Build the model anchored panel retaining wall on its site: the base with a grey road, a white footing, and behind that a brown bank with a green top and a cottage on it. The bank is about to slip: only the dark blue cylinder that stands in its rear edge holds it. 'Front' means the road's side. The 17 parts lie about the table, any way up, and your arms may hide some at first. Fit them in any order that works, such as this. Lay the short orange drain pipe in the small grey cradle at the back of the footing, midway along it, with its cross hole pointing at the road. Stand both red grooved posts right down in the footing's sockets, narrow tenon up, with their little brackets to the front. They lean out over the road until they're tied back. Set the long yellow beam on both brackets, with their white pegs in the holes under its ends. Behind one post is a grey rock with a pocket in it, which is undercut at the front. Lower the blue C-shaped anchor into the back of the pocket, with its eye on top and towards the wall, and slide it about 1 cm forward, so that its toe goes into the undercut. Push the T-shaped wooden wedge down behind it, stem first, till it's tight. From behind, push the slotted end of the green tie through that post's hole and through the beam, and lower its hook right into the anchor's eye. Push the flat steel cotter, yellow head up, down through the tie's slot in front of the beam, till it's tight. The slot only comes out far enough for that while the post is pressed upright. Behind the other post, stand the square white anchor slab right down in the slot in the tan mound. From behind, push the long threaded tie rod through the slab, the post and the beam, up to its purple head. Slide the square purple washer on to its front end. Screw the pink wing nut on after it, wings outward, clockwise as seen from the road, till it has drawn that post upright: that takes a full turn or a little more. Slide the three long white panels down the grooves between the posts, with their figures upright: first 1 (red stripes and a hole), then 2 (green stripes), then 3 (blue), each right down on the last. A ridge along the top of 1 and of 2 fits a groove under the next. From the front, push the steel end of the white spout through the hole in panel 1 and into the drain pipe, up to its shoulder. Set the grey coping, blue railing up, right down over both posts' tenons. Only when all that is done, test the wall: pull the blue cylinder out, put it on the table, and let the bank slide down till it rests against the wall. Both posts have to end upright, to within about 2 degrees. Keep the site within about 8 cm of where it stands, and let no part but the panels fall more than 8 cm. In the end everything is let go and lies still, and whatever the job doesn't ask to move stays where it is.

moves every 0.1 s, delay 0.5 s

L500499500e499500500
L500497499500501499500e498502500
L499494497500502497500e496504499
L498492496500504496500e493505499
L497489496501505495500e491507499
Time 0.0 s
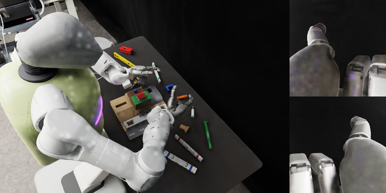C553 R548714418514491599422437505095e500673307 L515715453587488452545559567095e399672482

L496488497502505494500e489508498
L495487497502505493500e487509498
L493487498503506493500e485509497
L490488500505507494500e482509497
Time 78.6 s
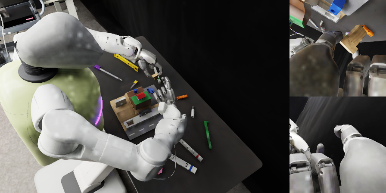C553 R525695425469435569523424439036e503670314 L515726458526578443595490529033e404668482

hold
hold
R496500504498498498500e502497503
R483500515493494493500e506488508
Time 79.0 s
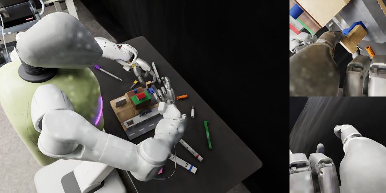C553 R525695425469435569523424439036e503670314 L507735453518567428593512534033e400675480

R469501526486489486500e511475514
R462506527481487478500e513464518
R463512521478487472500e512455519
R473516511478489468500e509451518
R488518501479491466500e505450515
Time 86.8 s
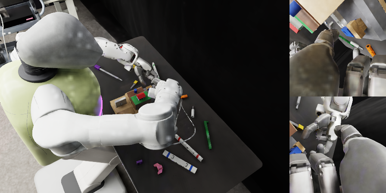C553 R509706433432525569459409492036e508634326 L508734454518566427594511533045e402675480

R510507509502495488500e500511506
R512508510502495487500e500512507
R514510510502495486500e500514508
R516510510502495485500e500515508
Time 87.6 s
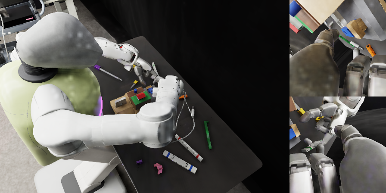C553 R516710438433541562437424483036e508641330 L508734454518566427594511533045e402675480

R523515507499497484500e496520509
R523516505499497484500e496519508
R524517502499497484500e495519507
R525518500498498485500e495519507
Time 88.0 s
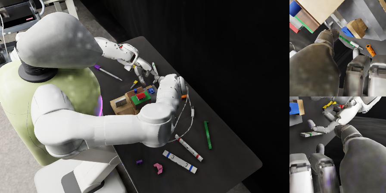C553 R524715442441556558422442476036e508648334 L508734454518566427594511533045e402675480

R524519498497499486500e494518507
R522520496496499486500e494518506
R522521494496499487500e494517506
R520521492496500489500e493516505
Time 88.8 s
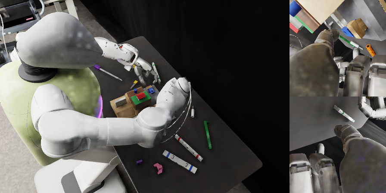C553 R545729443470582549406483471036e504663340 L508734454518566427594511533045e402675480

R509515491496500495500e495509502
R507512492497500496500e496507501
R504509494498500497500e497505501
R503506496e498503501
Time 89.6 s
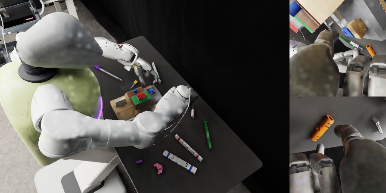C553 R556743436490592537404501472036e500673343 L508734454518566427594511533045e402675480

hold
R501502500499500500540
R501504500499500500540
R500504501500500500537
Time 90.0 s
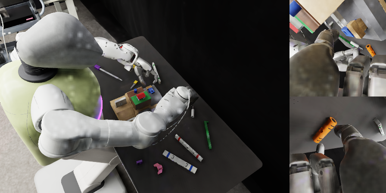C553 R557744435491592537404502471036e499673343 L508734454518566427594511533045e402675480

R500504501500500499519
R499505501500500500509
R500505501
R500509501
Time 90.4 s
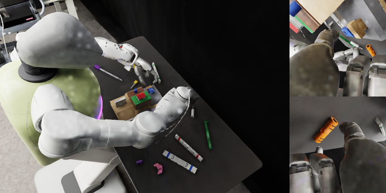C553 R557744435491593537404502472064e499673343 L508734454518566427594511533045e402675480

R499513502499500500500
R499509502
R499506502
R500508500
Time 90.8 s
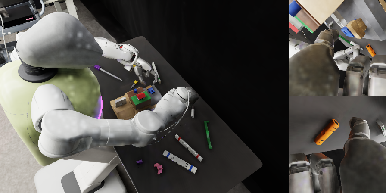C553 R557746436491593536404502472090e498674345 L508734454518566427594511533045e402675480

R499508500
R499507500
R499504501500499499492
R499500502500499500492
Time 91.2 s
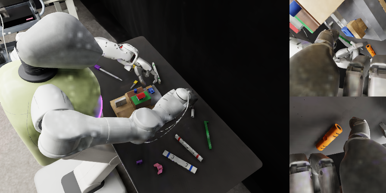C553 R557750436491593536404502472090e496675349 L508734454518566427594511533045e402675480

R500499502500500500488
R500499502500500500492
R499499502500500500488
R499499502500500500491
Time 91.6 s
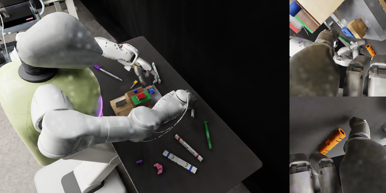C553 R557753436491593536404502472090e495676351 L508734454518566427594511533045e402675480

R500499501500500500460
R500500501500500500460
R500499501500500500460
R499497501500500500460
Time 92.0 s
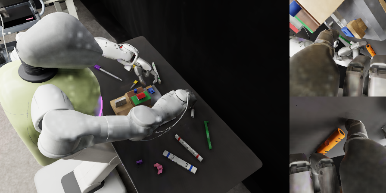C553 R557753437491593536404502471074e494676352 L508734454518566427594511533045e402675480

R500493500500500500460
R501490499
R501479499
R501469499
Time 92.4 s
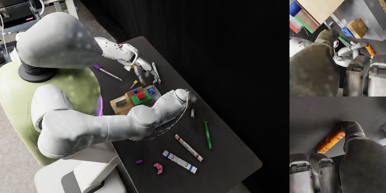C553 R557752437491593536404502471062e494676352 L508734454518566427594511533045e402675480

R503465498
R501465498
R501480499
R502495499
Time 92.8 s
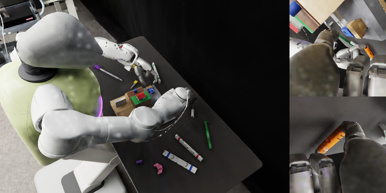C553 R556748438491593536404502471062e496675349 L508734454518566427594511533045e402675480

hold
hold
hold
R496501499500499501490e500503496
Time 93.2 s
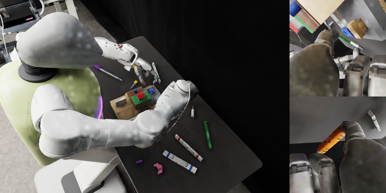C553 R557735438491593536404502471062e501670342 L508734454518566427594511533045e402675480

R488503495501498502490e499508488
R481504489501496503490e498515478
R481500482501495503490e496520470
R486492476501495500490e493521464
R495484469501497496490e491519461
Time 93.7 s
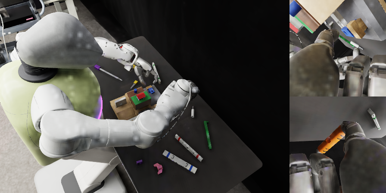C553 R557734438491593536404502471062e501670340 L508734454518566427594511533045e402675480

R503479465500499494490e490516461
R508477463499500492490e490512465
R510480468499501492490e491508472
R508488479499501495490e494505483
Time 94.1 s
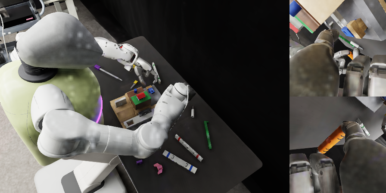C553 R549734433486592537407500464062e500676331 L508734454518566427594511533045e402675480

R503495492e498502494
hold
hold
hold
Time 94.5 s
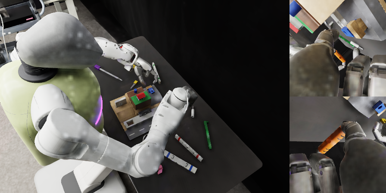C553 R550725419494593536408509462062e496682316 L508734454518566427594511533045e402675480

hold
R494504499e497503498
R478514499499498501490e490511494
R458525497499495503490e481520489
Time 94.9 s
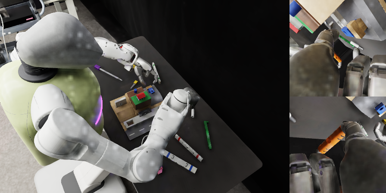C553 R551723415497593536408511463062e495684313 L508734454518566427594511533045e402675480

R443531494499494504490e473526484
R434530491499495504490e466528480
R433524487500496503490e462526478
R438517485500497503490e461522477
R448510484500498503490e464516480
R461504487e471510484
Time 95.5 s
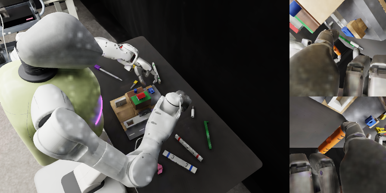C553 R538730415493594535409508458062e489689309 L508734454518566427594511533045e402675480

R477502492e482505490
R491501497e493502496
hold
hold
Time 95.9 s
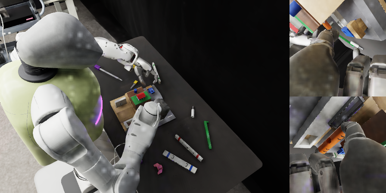C553 R511739409486593534412504453062e474699301 L508734454518566427594511533045e402675480

hold
hold
R500501500
R500503501
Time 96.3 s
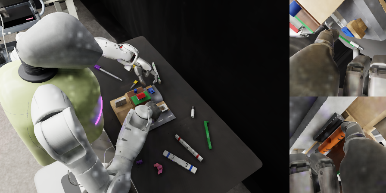C553 R503739406485593534412503453062e467701297 L508734454518566427594511533045e402675480

R500504501499501500490
R499503501e492506505
R499503501e491506505
R499503501500501500490
R500503501
R500503501
R499503501
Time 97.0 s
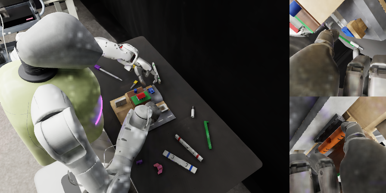C553 R503740406486593533412503454062e467702297 L508734454518566427594511533045e402675480

R500503500
R500503500
R500504500
R499503500
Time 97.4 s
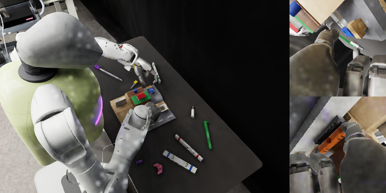C553 R503742407487593533411503454062e465704298 L508734454518566427594511533045e402675480

Re496503502
R500500500
hold
hold
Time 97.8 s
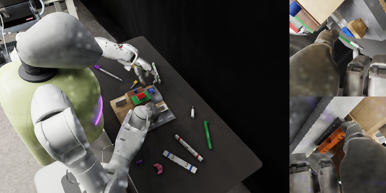C553 R503743407487593533411503455062e464704299 L508734454518566427594511533045e402675480

hold
R500500500500500500514
R500500500500500500508
R500500500500500500508
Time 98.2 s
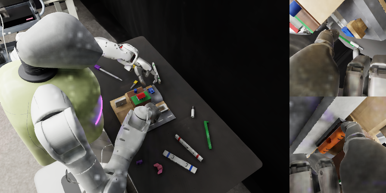C553 R503743407487593533411504455062e463704299 L508734454518566427594511533045e402675480

hold
hold
hold
R500501499500500500511
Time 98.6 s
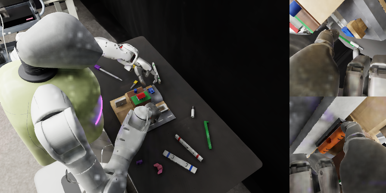C553 R503743407487593533411504455063e463704299 L508734454518566427594511533045e402675480

R500502498500500500511
R500492498500500500506
R501483498
R502480498
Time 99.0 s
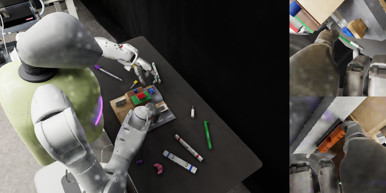C553 R503743407487593533411504455065e463704299 L508734454518566427594511533045e402675480

R502480498
R501488499
R501497500
hold
